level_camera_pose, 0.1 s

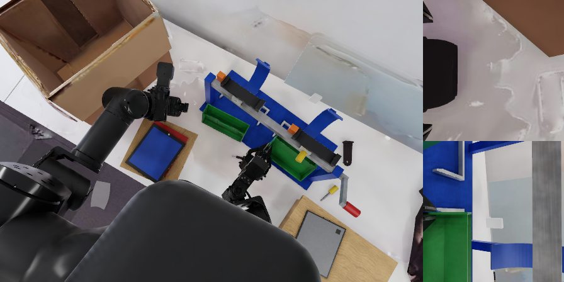R 189 905 159, 57 37 73, 79 1 -62, 3. L -150 952 327, 5 95 31, 99 0 -16, 106. Camera 966, 0 98 20, 100 0 0
R547726290557537573579501438003 L462738332505595531599500484106

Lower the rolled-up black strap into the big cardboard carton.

R546729288556539573579500439000 L463739332505595531599500484106
